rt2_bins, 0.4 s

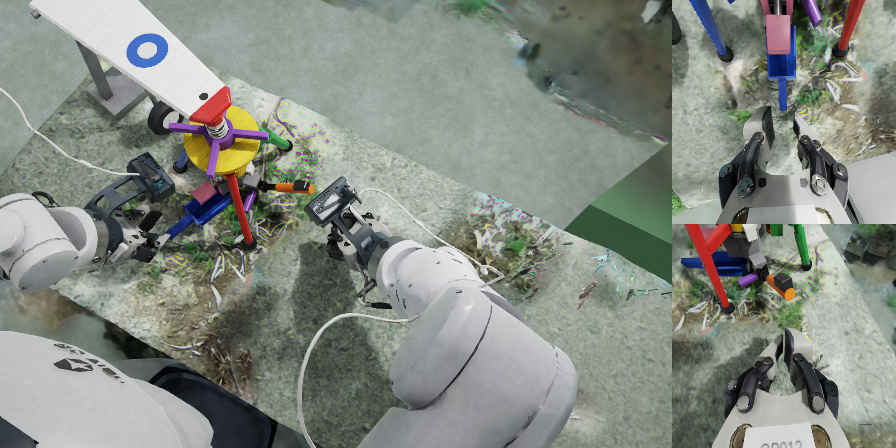R 465 -44 51, 27 77 -58, 94 -33 0, 0. L 322 179 53, 49 -16 -85, -32 -95 -1, 25. Camera 176 -213 956, 30 17 -94, 48 -88 0

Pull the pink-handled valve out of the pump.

0 128 128 128 128 128 128 255 130 131 133 108 129 134 215
